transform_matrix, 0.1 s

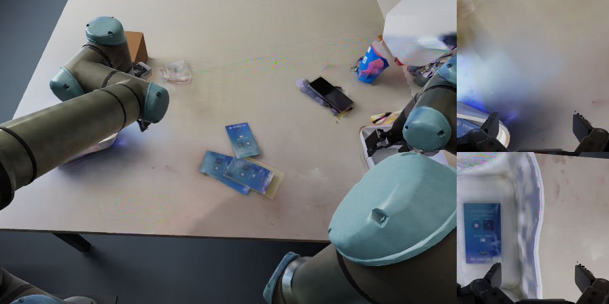R 444 -467 148, 0 0 -100, -7 100 0, 87. L 532 243 111, -2 0 -100, -59 -81 1, 87. Camera 5 -3 858, 51 -4 -86, 2 -100 6
right matrix: -0.998 -0.067 0.004 0.444 -0.067 0.998 -0.004 -0.467 -0.003 -0.005 -1.000 0.148; gripper: 0.087
left matrix: 0.807 -0.590 -0.022 0.532 -0.590 -0.808 0.005 0.243 -0.021 0.009 -1.000 0.111; gripper: 0.087

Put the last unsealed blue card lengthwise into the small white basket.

right matrix: -0.998 -0.069 0.004 0.444 -0.069 0.998 -0.004 -0.467 -0.004 -0.004 -1.000 0.147; gripper: 0.088
left matrix: 0.918 -0.394 -0.031 0.531 -0.394 -0.919 0.009 0.161 -0.032 0.004 -0.999 0.106; gripper: 0.088
